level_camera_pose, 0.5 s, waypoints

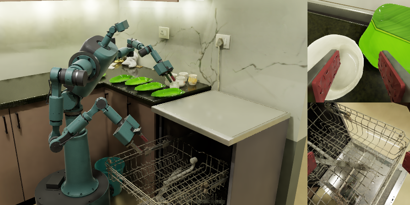R -54 700 1323, 69 72 -9, -27 14 -95, 86. L 129 595 2093, 55 74 -39, -58 0 -81, 37. Camera 671, 0 34 94, 100 0 0
R486675581569572491473514405086 L532649773555574461442500419037

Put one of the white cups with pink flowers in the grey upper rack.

R497673593550587502439537430074 L534654772554575461441501419000
